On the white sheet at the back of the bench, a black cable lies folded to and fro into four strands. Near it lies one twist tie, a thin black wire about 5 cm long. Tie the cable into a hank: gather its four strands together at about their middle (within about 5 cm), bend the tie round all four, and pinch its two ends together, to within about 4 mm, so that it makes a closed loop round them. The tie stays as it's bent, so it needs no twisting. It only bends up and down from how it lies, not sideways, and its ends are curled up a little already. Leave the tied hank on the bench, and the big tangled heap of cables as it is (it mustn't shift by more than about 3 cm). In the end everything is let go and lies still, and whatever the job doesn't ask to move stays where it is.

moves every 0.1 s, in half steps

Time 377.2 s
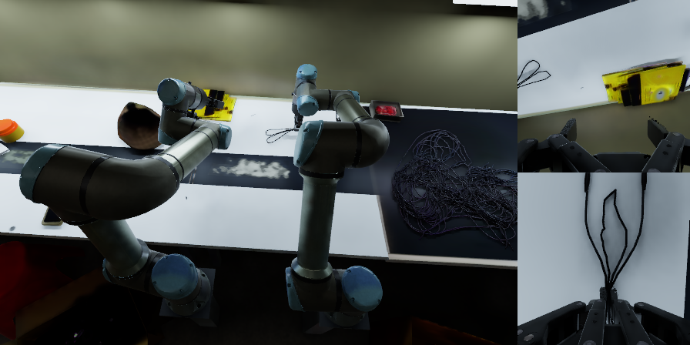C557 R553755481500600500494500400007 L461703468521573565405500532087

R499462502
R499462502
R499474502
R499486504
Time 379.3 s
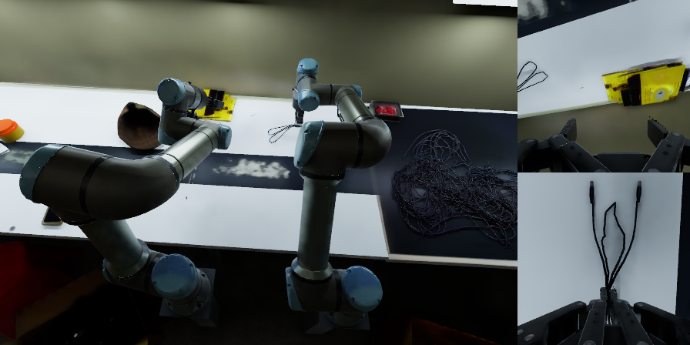C557 R553750481500600500494500400006 L461703468521573565405500532087

hold
hold
hold
hold
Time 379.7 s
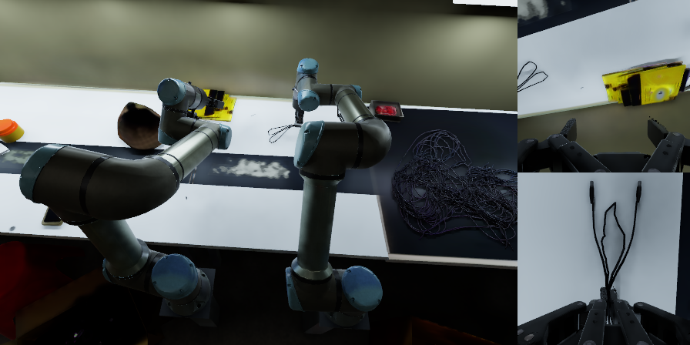C557 R553750481500600500494500400006 L461703468521573565405500532087

hold
hold
hold
hold
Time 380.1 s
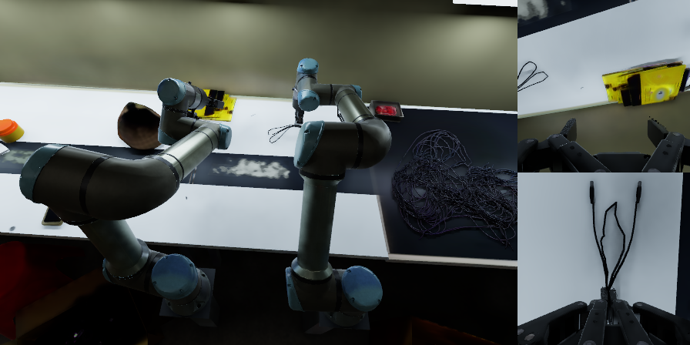C557 R553750481500600500494500400004 L461703468521573565405500532087

hold
hold
R497500503500498500496
R491500510500490500496
R481500519500480500496
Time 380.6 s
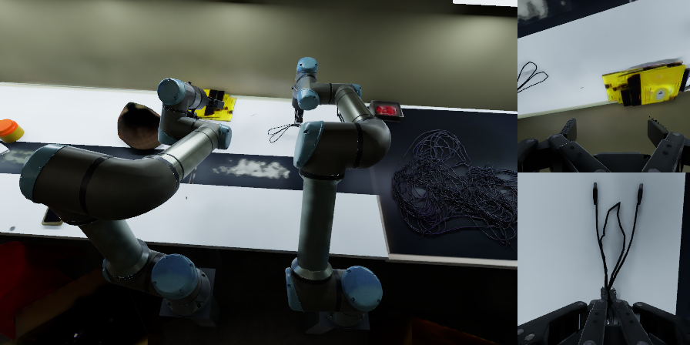C557 R552749482500600500498500400004 L461703468521573565405500532087

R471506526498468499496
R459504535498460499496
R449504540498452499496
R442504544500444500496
